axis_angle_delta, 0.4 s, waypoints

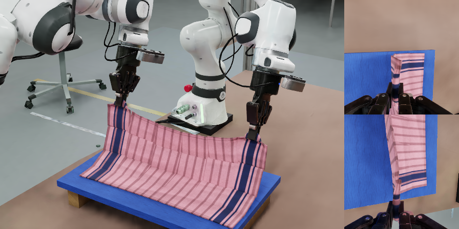R -2 32 265, 3 -35 -93, 9 -93 36, 12. L 428 78 266, 4 -40 -92, 10 -91 40, 12. Camera 1003 -1040 892, -55 72 -42, 80 60 0

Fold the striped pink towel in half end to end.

right position: 0.2 1.7 -2.5; rotation: -0.61 -0.79 -0.11 0.6; gripper: 0.0
left position: -0.4 1.5 -2.6; rotation: 0.90 0.05 -0.44 0.7; gripper: 0.0
